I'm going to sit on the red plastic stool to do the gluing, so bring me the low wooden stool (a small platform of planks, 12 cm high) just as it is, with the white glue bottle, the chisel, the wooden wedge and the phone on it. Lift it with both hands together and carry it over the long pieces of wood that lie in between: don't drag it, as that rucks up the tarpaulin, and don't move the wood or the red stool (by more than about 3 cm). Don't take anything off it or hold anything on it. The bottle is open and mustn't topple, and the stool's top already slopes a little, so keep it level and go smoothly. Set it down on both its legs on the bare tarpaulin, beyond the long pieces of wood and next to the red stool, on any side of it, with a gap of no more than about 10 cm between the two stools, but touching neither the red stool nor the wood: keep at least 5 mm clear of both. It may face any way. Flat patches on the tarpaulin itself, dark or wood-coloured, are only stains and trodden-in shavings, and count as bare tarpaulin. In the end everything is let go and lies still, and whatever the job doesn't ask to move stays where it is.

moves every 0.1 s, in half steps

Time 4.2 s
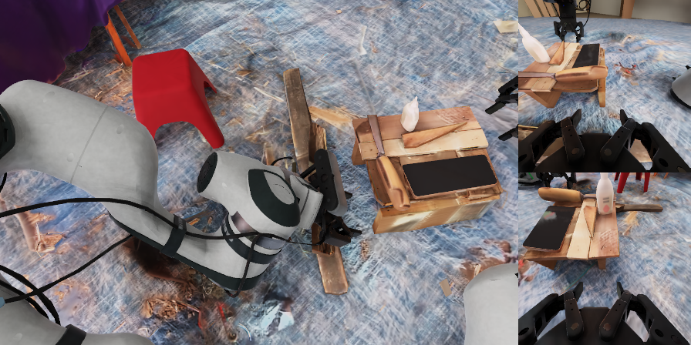C560 R621693385443582495492500600074e637588281 L538690332574567506508499400082e409584306

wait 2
R492506499499500504500 L504506501
R486514498499500508500 L513512504502500498500
R467526499499500518500 L531524507501500494500
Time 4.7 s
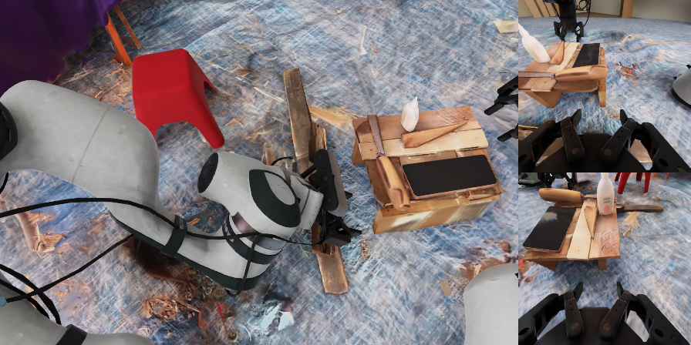C560 R620694385442581495491500600074e637589281 L539691332574567506508500400082e410585307

R452538501498502525500 L548534509500500490500
R438540504499502533500 L562542509500500486500
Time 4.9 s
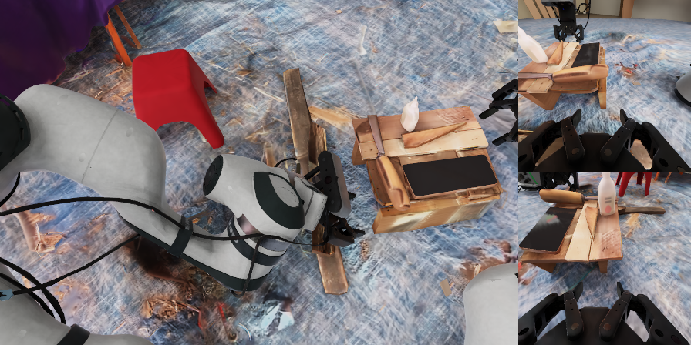C560 R618697384438578493491501600074e638592282 L542693333575566506508501400082e411589310

R428538505498504537500 L568544510500500484500
R424526506500504538500 L572540509498500484500
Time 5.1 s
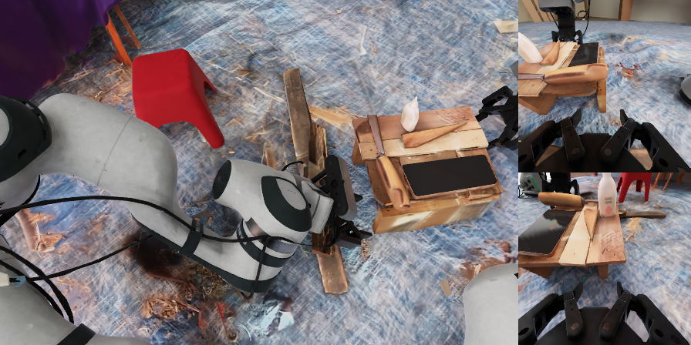C560 R613701384432573492490501600074e640597283 L546697333577563506507501400082e412597313

R424516506500504538500 L570534509498500484500
R430502507499504535500 L564524510498498486500
